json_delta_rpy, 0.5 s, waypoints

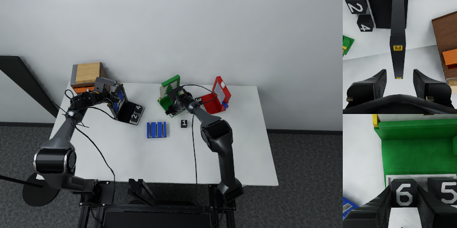R 444 -59 36, 27 20 -94, 59 -81 -1, 33. L 425 254 203, 65 -18 -74, 27 96 1, 43. Camera -98 -50 1001, 47 1 -88, 3 -100 1

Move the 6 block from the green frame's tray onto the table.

{"right": {"position": {"x": -36.5, "y": -53.8, "z": 73.7}, "rotation": {"roll": -0.5, "pitch": 1.8, "yaw": 12.9}, "grip": 0.00}, "left": {"position": {"x": -0.1, "y": -0.1, "z": -0.3}, "grip": 0.44}}
